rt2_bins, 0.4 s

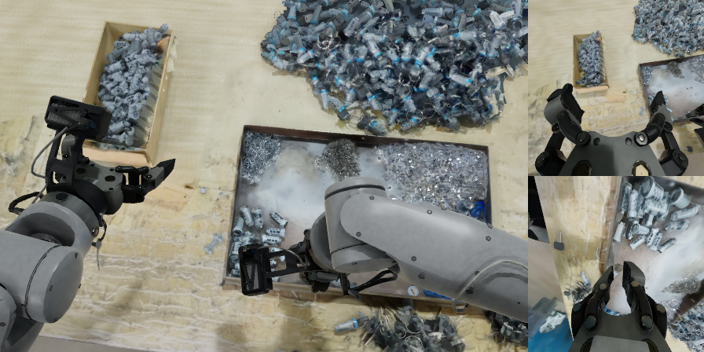R 358 -28 61, -5 20 -98, 97 23 0, 16. L 460 240 224, 82 -13 -55, -14 -99 3, 121. Camera 194 18 890, 35 4 -94, 12 -99 0

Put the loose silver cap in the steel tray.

0 151 114 106 127 128 152 255 128 128 128 128 128 128 0
